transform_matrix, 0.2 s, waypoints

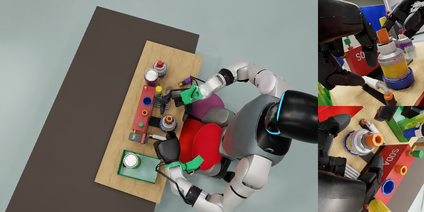R 288 18 145, -5 86 -50, 100 5 -1, 77, tips -4 39 135, -6 128 128, -42 41 60. L 273 117 93, 42 -24 -88, -18 93 -33, 24, tips 5 -69 129, 1 -101 125, -42 -41 59. Camera 259 236 1110, 9 -24 -97, -93 -36 0
right matrix: -0.015 0.999 -0.050 0.288 0.499 0.051 0.865 0.018 0.866 -0.012 -0.499 0.145; gripper: 0.077; thumb: -0.004 0.039 0.135; index: -0.006 0.128 0.128; middle: -0.042 0.041 0.060
left matrix: -0.892 -0.179 0.415 0.273 -0.296 0.926 -0.236 0.117 -0.342 -0.334 -0.879 0.093; gripper: 0.024; thumb: 0.005 -0.069 0.129; index: 0.001 -0.101 0.125; middle: -0.042 -0.041 0.059

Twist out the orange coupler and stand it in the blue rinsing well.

right matrix: -0.049 0.994 -0.096 0.296 0.496 0.107 0.861 0.038 0.867 -0.005 -0.499 0.114; gripper: 0.083; index: -0.006 0.127 0.128
left matrix: -0.946 -0.235 0.225 0.275 -0.268 0.955 -0.130 0.092 -0.184 -0.183 -0.966 0.157; gripper: 0.031; thumb: 0.005 -0.070 0.129
